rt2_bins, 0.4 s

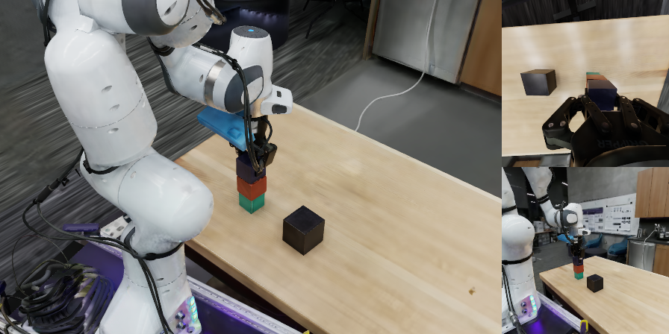R 360 7 123, 0 1 -100, 28 96 1, 50. Camera -515 -486 969, 67 37 -64, 49 -87 0

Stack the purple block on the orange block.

0 128 128 127 128 128 128 227
